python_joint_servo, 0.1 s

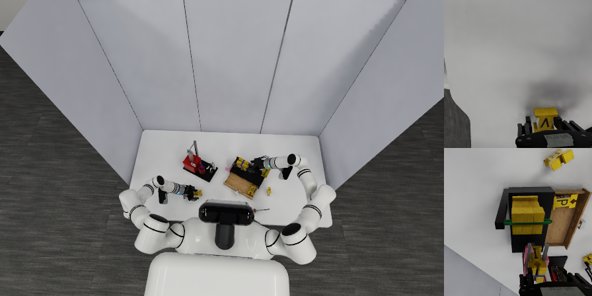R joints 44 88 -120 -53 99 54 119, 457 -124 170, 25 56 -79, -90 43 2, 50. L joints -30 -90 138 50 -110 -42 -88, 320 186 19, 14 -51 -85, 96 27 -1, 44. Camera -151 -2 1458, 48 3 -88, 7 -100 0
right.servo_j([0.762, 1.529, -2.090, -0.920, 1.721, 0.949, 2.070])
right.gripper.move(0.050)
left.servo_j([-0.525, -1.572, 2.409, 0.870, -1.920, -0.736, -1.542])
left.gripper.move(0.044)

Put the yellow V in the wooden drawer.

right.servo_j([0.802, 1.442, -2.126, -0.941, 1.731, 1.128, 2.033])
left.servo_j([-0.530, -1.580, 2.403, 0.853, -1.923, -0.735, -1.533])
left.gripper.move(0.046)
